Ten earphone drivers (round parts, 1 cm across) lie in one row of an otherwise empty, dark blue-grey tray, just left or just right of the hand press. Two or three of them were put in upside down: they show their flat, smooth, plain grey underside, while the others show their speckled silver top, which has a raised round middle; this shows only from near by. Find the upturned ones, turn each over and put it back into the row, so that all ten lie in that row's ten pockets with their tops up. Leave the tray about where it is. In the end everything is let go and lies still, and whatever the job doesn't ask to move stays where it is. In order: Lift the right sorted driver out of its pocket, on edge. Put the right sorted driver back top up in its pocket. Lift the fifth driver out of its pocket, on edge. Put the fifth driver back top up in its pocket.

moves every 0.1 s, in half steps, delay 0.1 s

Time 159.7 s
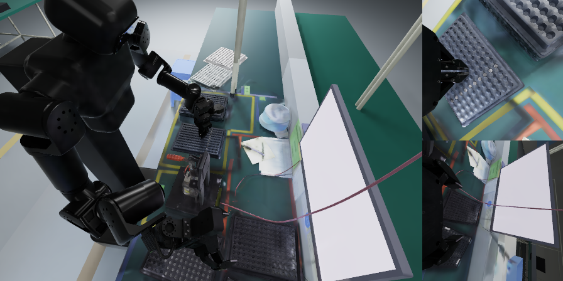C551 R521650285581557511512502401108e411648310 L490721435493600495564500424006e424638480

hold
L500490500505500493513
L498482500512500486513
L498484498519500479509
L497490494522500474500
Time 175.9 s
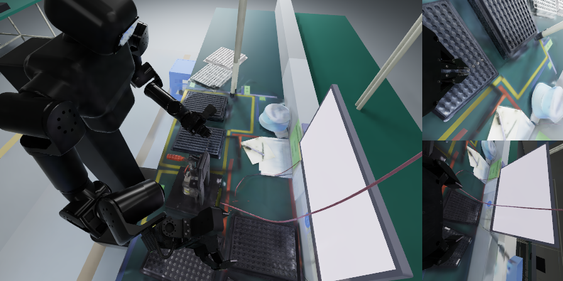C551 R521650285581557511512502401108e411648310 L500718435536588531565500424008e414644468

L519498505486498514500
L515502508490500512500
L505512503486500516500
L509512507486500516500
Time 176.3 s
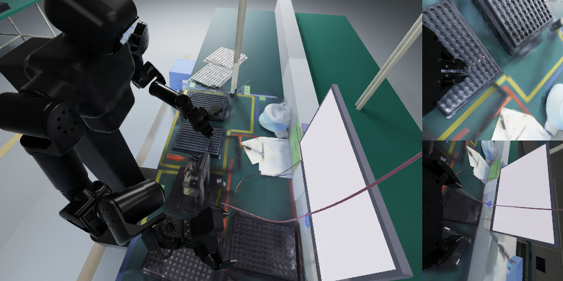C551 R521650285581557511512502401108e411648310 L501719435525595521565500424008e418644468

L507506507492500511500
L505502507
hold
hold
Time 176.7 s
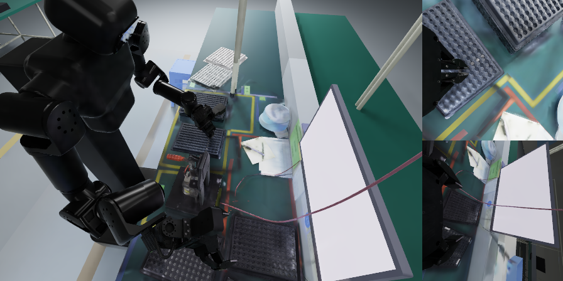C551 R521650285581557511512502401108e411648310 L502720435518597516565500424008e421644469

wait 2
L502502500
L502504500
L502506498
L502506498
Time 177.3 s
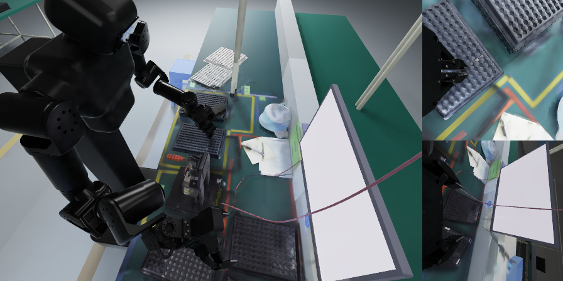C551 R521650285581557511512502401108e411648310 L502721436518597516565500424008e421644469

L500502498
L500500498
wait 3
L500500498
L500500498500500498511
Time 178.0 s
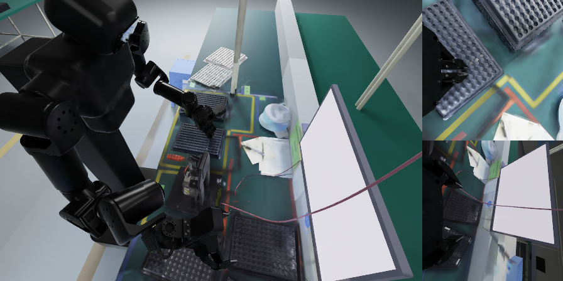C551 R521650285581557511512502401108e411648310 L502721436518597516565500424008e421644469

L500500498500500498511
L498500498500500500508
L500500500
hold
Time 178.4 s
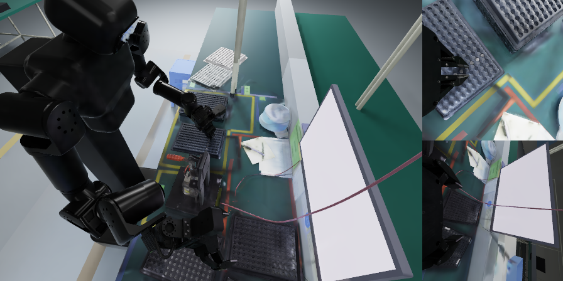C551 R521650285581557511512502401108e411648310 L502722435519597516565500424018e421644469

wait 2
L500492500507500493500
L500482500512500486500
L495482495517500479500
L494484499520500474500
